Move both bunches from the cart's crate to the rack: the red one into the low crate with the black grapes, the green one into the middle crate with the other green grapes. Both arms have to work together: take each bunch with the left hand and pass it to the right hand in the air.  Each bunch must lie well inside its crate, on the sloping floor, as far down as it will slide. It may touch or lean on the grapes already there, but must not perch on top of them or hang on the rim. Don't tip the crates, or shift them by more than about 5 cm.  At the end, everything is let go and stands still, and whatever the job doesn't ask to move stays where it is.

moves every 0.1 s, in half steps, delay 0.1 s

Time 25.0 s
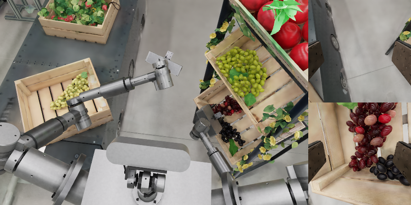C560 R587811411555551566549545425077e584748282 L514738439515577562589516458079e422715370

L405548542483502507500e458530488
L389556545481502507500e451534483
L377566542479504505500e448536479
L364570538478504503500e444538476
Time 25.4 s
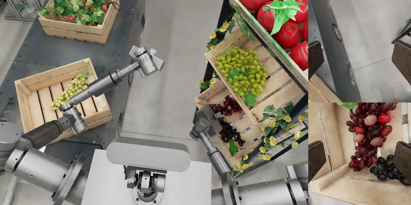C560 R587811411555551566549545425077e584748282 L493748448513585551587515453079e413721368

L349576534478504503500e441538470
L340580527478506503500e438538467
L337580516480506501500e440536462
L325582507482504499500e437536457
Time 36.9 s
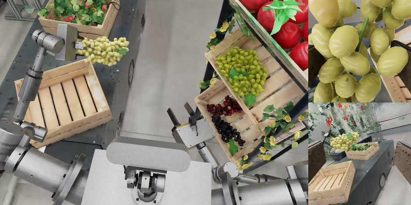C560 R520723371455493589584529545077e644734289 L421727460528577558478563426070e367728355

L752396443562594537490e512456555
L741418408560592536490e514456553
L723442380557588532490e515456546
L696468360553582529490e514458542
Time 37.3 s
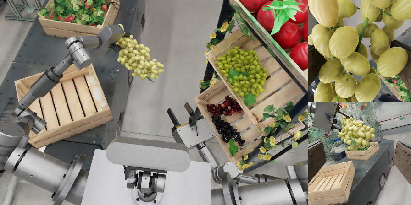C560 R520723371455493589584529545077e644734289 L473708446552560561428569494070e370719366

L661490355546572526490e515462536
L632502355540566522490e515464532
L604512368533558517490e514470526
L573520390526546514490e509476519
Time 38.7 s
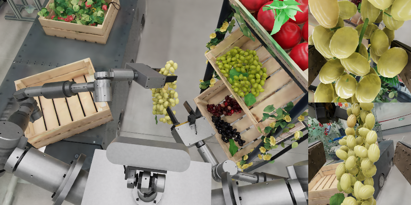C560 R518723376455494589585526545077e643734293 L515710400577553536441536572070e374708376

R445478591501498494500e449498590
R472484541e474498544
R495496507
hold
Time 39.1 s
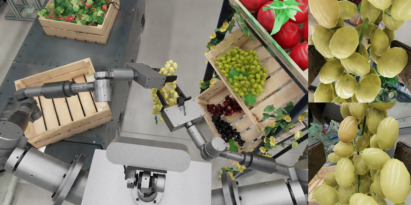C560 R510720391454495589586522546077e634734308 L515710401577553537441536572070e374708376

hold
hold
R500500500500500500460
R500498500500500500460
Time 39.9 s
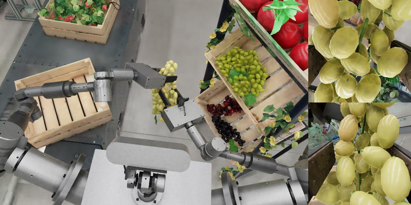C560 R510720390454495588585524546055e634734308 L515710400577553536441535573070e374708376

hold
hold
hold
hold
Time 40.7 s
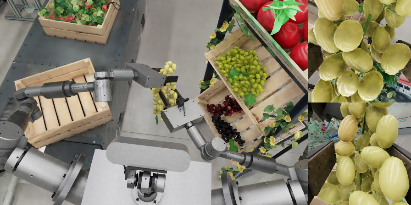C560 R510721390454496589586520546053e635734308 L515710400577553536440538571080e374708376

R500500500498500502460
hold
hold
hold
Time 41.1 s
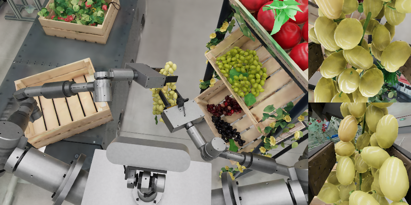C560 R510721390454496589586521546053e634734308 L515710400577553537441537572079e373707376

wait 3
L479484493e484492500
L431450472e447480494
L396428453e421472487
L413446458e433476488
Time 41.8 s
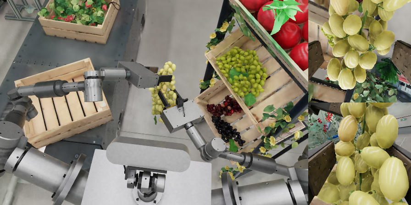C560 R509720390453496588586522546053e634734308 L506702396577552536441536573079e368705376

L459480482e469488492
L490498497
hold
hold
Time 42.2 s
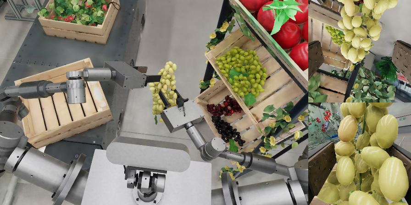C560 R510721390454496589586522546053e634735308 L498697392577552537441536573079e361702374

hold
R502492502502502502490e496502499
R509470509503508506490e486508500
R521442517502518512490e470512504
R536420523503526520490e456518506
R552404525502530524490e446520506
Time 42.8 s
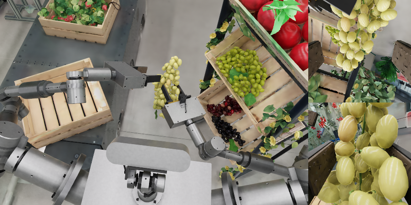C560 R514713393463492593589526538053e630736308 L498697392577552537441536573079e361703374

R570400522498536529490e436522503
R587404514495542533490e424522503
R602416503491544538490e418520504
R610438494486544541490e417516500
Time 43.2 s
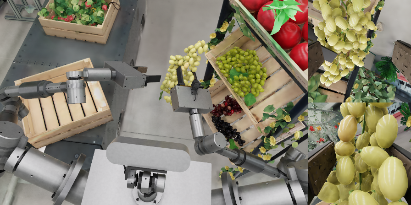C560 R530693397493489599588546511053e616741309 L498697392577552537441536573079e361703374

R613464481480544541490e415514498
R611486470476542542490e412510495
R599510459474538542490e420506492
R586524451472534543490e422502491
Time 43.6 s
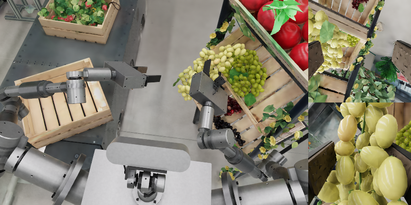C560 R554686392526508596568569476053e598743309 L498697392577552537441536573079e361703374

R565536448471528537490e432500492
R549540448473522534490e440498491
R533538453478518529490e452498491
R521530465483512521490e465498493
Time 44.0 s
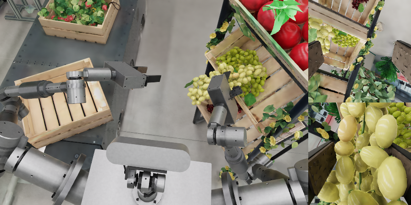C560 R568694381539536585541576449053e585743307 L498697392577552537441536573079e361703374

R509518478490506512490e479498495
R503506492497502505490e492500497
hold
hold
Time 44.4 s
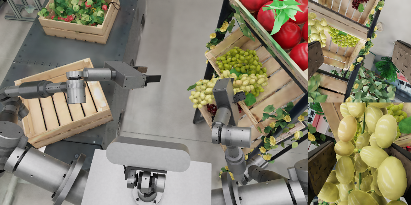C560 R570697377540544581534575443052e580743306 L498697392577552537441536573079e361703374

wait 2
R510500503500504498490e499502494
R541496506501512490490e497506480
R580490508501522478490e498512460
R612488504499530468490e496514444
R630484491494536458490e494514434
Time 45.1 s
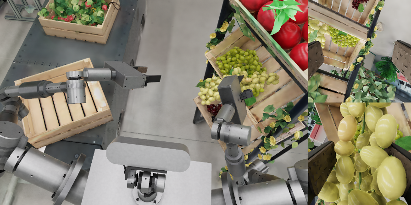C560 R582695379553537576536572440052e580745300 L498697392577552537441536573079e361703374

R634480478489538453490e490512431
R623476470487536449490e490510433
R604476465483530452490e493506438
R576478469482524462490e493502453
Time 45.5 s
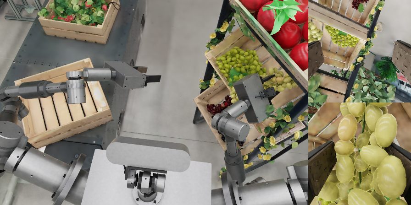C560 R609690375581518556540552425052e578747287 L498697392577552537441536573079e361703374

R543486479488516475490e494500473
R515496492495506491490e498500488
hold
hold
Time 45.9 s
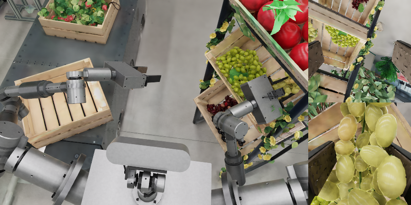C560 R617687371588510547540541418052e578747282 L498697392577552537441536573079e361703374

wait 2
R503506504496502499490e503500508
R514520516478512491490e507498531
R530536528459524486490e507494562
R541546534445532486490e509488586
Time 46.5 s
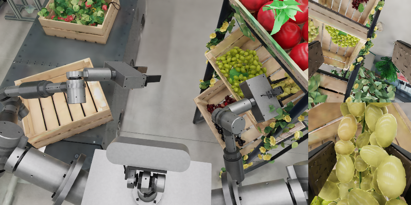C560 R619691373591512540536529411052e578747286 L498697392577552537441536573079e361703374

R548546535437538487490e509480600
R546538528436542493490e507472604
R542528522437542499490e505464604
R531520516444536504490e503462592
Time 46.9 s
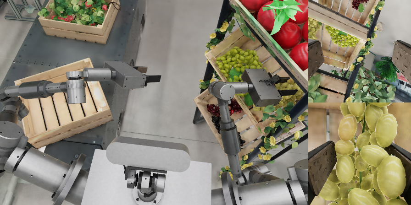C560 R628700379599515507510482402052e579742305 L498697392577552537441536573079e361703374

R520512509457528508490e502466570
R509506505475518506490e500478542
R502502502488506504490e501490518
hold
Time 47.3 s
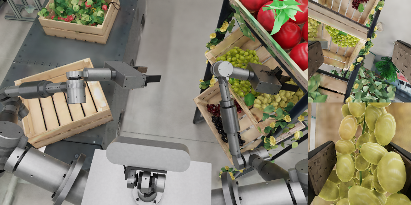C560 R632702381597518486495457410052e580737319 L498697392577552537441536573079e361703374

hold
hold
hold
R500500500500500500527
R500500500500500500527
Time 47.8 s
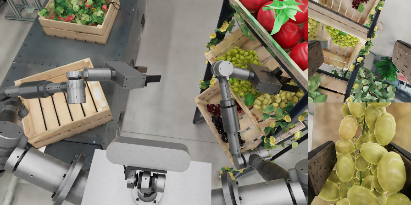C560 R632703381597518486495455411056e580736319 L498697392577552537441536573079e361703374

R500500500500500500518
hold
hold
hold
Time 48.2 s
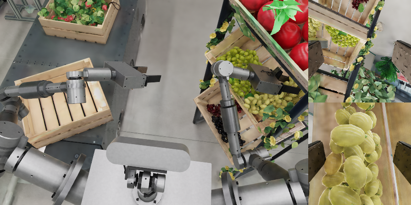C560 R632703381597518486495455411078e579736319 L498697392577552537441536573079e361703374

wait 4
R457494510e478488513
R378480522e438466535
R361472518e431460536
R425482509e462478520
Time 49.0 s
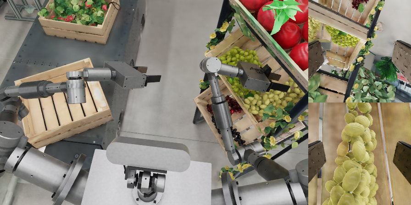C560 R617700383597518485495455411078e574733323 L498697392577552537441536573079e361703374

R482494503
hold
hold
hold
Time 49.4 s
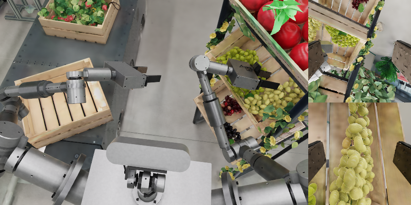C560 R611699384597518486495456411078e570730325 L498697392577552537441536573079e361703374

hold
hold
hold
hold
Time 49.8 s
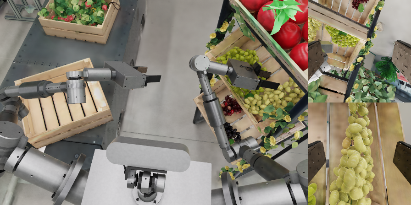C560 R611699384597518486495456411078e570730325 L498697392577552537441536573079e361703374

hold
hold
hold
hold
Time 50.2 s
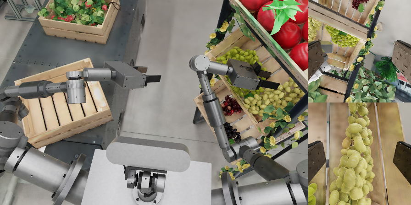C560 R611699384597518486495456411078e570730325 L498697392577552537441536573079e361703374

hold
hold
hold
hold
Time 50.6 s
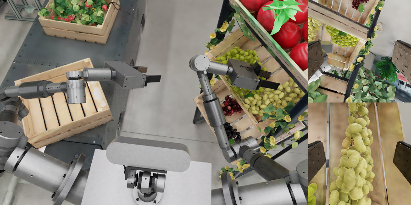C560 R611699384597518486495456411078e570730325 L498697392577552537441536573079e361703374

done
